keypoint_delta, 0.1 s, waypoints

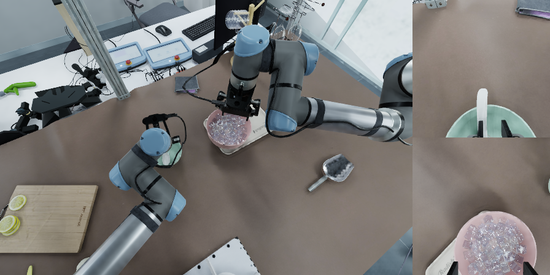R 108 583 417, 0 100 -1, -96 0 28, 87. L -177 725 380, -13 88 45, 96 0 27, 28. Camera 799, 0 87 49, 100 0 0

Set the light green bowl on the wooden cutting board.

R500500500504501499496500502 L460460496525511468533518472
